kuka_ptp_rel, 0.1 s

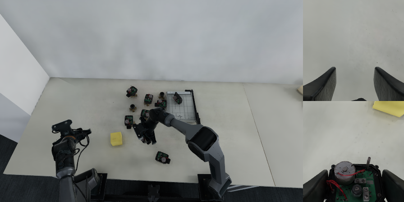R joints 46 117 -82 26 54 -87, 241 58 50, -15 32 -93, 88 47 2, 64. L joints 25 44 -29 -2 40 1, 197 386 171, 58 28 -77, 44 -90 0, 45. Camera -94 -2 937, 54 2 -84, 4 -100 0

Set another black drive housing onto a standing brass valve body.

R: PTP_REL {A1 -1.40, A2 0.10, A3 0.61, A4 3.81, A5 -0.57, A6 -0.94}
R: GRIP(50.2)
